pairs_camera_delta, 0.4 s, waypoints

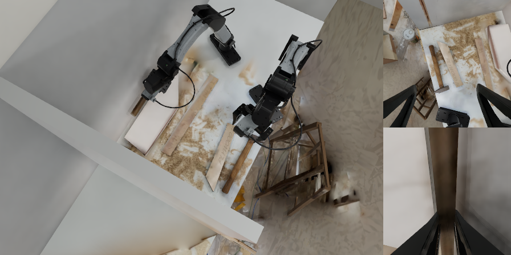R -181 -194 1429, -45 12 88, -77 -55 -31, 24. L 197 14 1127, -34 58 74, -73 -66 18, 98. Camera 1394, 0 -31 -95

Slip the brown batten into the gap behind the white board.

R: position x=-2 y=+7 z=+31 rotation rx=+0.7 ry=+0.9 rz=-0.8 grip=-14 | L: position x=+0 y=+0 z=+0 rotation rx=-0.1 ry=+0.0 rz=+0.0
